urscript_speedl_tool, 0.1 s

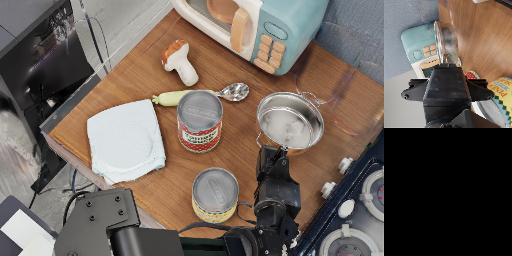R 106 759 310, 10 40 91, -28 89 -36, 2. Camera 852, 0 91 42, 100 0 0

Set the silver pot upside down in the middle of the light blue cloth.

speedl(in_tool([-0.148, -0.114, -0.139, -0.16, -0.34, 1.64]), a=5)
rq_move(255)
